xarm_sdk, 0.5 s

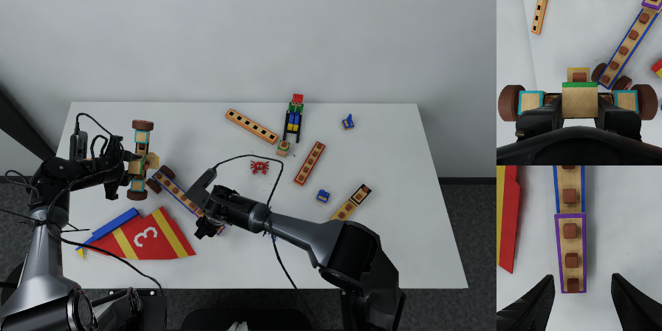R 221 93 76, 15 14 -98, 77 -63 2, 53. L 322 286 193, 51 -32 -79, -80 14 -58, 31. Camera -4 14 884, 42 -1 -91, 1 -100 1
right.set_servo_cartesian([221.4, 92.8, 75.6, 178.6, -11.5, 51.1])
right.set_gripper_position(448)
left.set_servo_cartesian([321.6, 286.5, 192.7, -143.9, -10.8, -107.8])
left.set_gripper_position(266)

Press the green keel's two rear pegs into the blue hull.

right.set_servo_cartesian([211.0, 98.0, 63.5, 179.7, -10.0, 50.8])
right.set_gripper_position(449)
left.set_servo_cartesian([325.7, 292.6, 190.1, -143.7, -9.1, -107.4])
left.set_gripper_position(138)
